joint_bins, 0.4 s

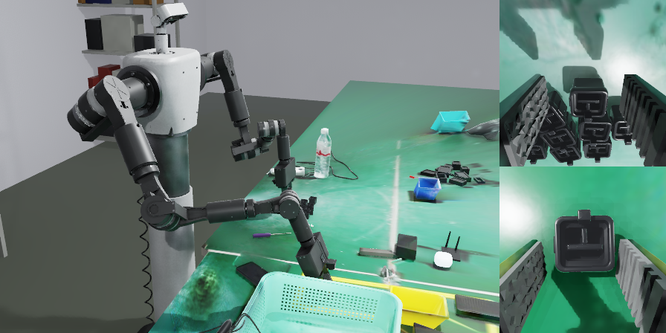R joints -51 68 61 -71 27 74 18, 703 -356 24, 43 0 -90, 0 -100 0, 42. L joints -107 -90 149 -110 -10 115 118, 426 180 52, 10 0 -99, 2 100 0, 45. Camera 950 -1675 877, -32 88 -34, 94 35 0

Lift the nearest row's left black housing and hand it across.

129 127 128 126 129 131 128 133 131 129 129 126 129 128 130 110
